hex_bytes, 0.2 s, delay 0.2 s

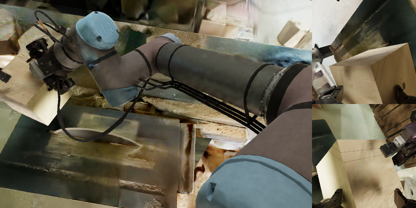R -310 528 392, -70 70 15, -51 -63 58, 88. L -394 528 377, 70 70 -15, -52 64 57, 88. Camera 760, 4 87 50, 100 -5 0

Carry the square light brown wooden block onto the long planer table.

7768047DD7F47E381F00077A82283881882A816000
